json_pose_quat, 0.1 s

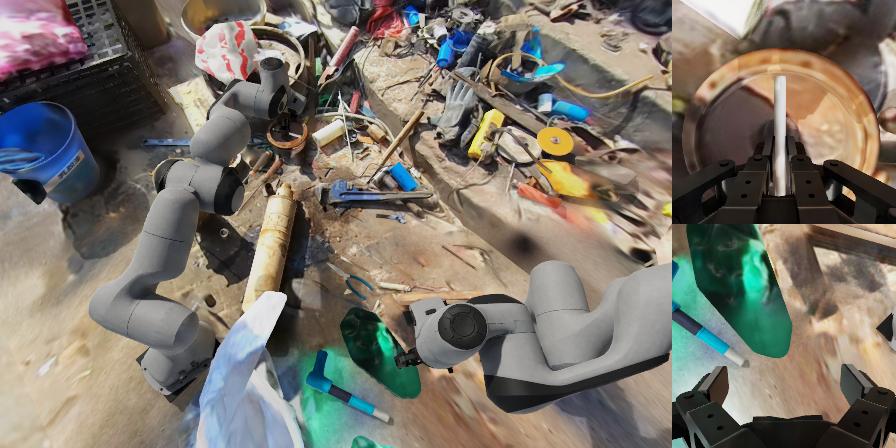R -83 -162 307, 2 -1 -100, 27 -96 1, 85. L 765 226 70, 6 -2 -100, -94 34 -6, 8. Camera -229 26 1253, 45 1 -89, 0 -100 -1
{"right": {"position": [-0.083, -0.162, 0.307], "rotation": [0.005, 0.991, 0.135, 0.009], "gripper": 0.085}, "left": {"position": [0.765, 0.226, 0.070], "rotation": [0.020, -0.574, 0.818, -0.023], "gripper": 0.008}}

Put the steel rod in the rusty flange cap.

{"left": {"position": [0.767, 0.225, 0.062], "rotation": [0.022, -0.574, 0.818, -0.025], "gripper": 0.000}}
